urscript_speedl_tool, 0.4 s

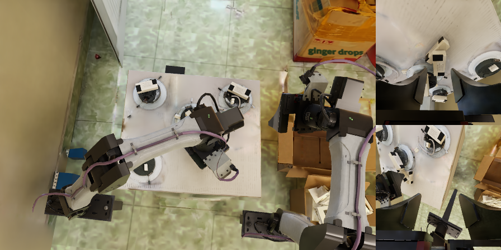R 275 847 233, -38 82 44, 92 35 14, 84. L 32 956 188, 5 99 -15, -80 -5 -60, 52. Camera 1037, 0 97 25, 100 0 0

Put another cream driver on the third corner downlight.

speedl(in_tool([0.000, 0.000, 0.000, 0.00, 0.00, 0.00]), a=5) # right
rq_move(9) # right
speedl(in_tool([-0.007, 0.001, 0.047, 0.00, 0.00, 0.00]), a=5) # left
rq_move(100) # left
